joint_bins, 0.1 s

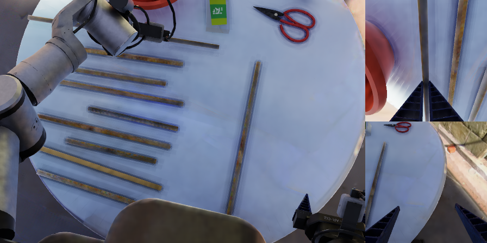R joints 42 -44 3 -145 -8 44 -57, 244 -314 131, 71 0 -71, 1 -100 0, 103. L joints -65 34 -59 -46 56 56 145, 555 231 52, 32 2 -95, -95 -5 -32, 11. Camera 136 -15 1143, 21 5 -98, 21 -98 0

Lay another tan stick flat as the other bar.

128 128 128 128 128 128 128 254 129 128 126 118 123 135 112 0
